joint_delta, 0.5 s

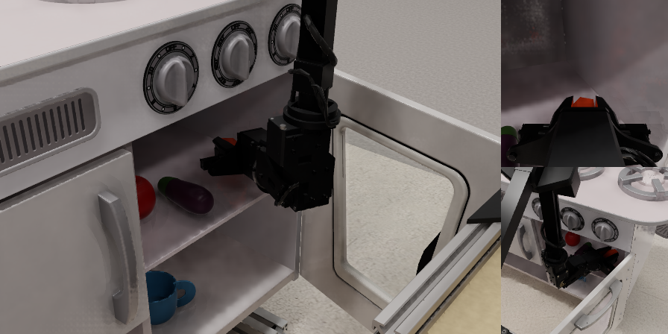R joints 10 67 25 34 -81 -1, 393 -18 181, 91 -39 -16, -40 -92 -2, 24. Camera -29 448 510, 56 -66 -49, -76 -65 0

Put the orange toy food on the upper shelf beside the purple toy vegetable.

R476519454479532477494
